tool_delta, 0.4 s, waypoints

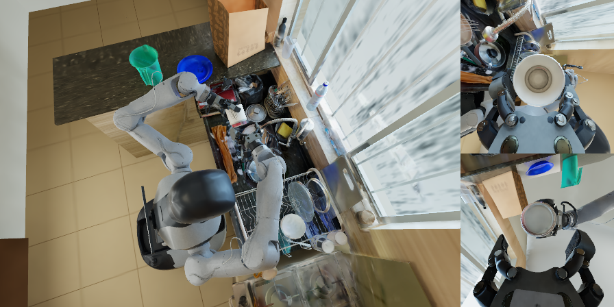R 55 897 446, -43 22 87, -90 -19 -40, 120. L 24 897 515, 85 40 -33, 32 -90 -29, 89. Camera 1361, 0 94 33, 100 0 0

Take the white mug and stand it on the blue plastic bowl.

R498499460501500500501 L536465461513512508459
